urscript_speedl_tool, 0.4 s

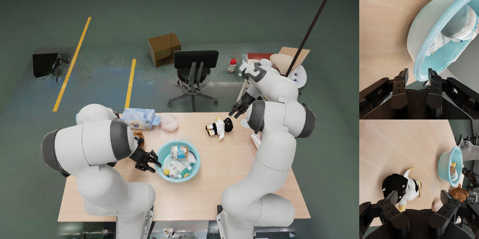R 325 1004 680, -59 68 -44, -58 -73 -35, 85. L -114 1051 382, 71 62 -34, 70 -62 35, 40. Camera 1147, 1 84 55, 100 -1 0

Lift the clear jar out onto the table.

speedl(in_tool([0.000, 0.119, 0.077, 0.40, 0.12, -0.34]), a=5) # right
rq_move(0) # right
speedl(in_tool([0.000, 0.000, 0.003, 0.01, 0.01, 0.00]), a=5) # left
rq_move(255) # left
